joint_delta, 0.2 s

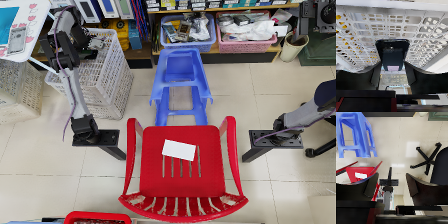R joints -10 85 111 -88 -6 -9, 273 -438 758, 48 1 -88, 0 -100 -1, 87. L joints 13 142 130 -78 0 107, 471 539 491, -1 1 -100, -100 8 1, 71. Camera -255 0 1281, 42 8 -90, 3 -100 -7

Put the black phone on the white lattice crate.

L497526475551500521460
